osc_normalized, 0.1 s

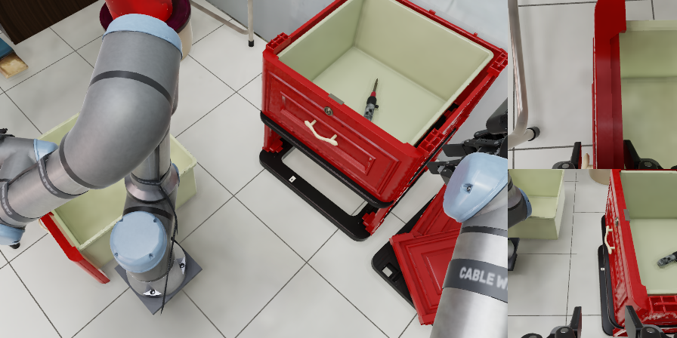R 416 -92 578, 4 63 -78, 100 -1 4, 42. L -123 660 184, 0 24 -97, 100 -3 -1, 42. Camera -36 -115 1119, 36 36 -86, 71 -71 0

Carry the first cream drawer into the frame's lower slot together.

[0.000, 0.000, 0.000, 0.000, 0.000, 0.000, 0.03, 0.001, 0.000, -0.005, 0.000, 0.000, 0.000, 0.05]
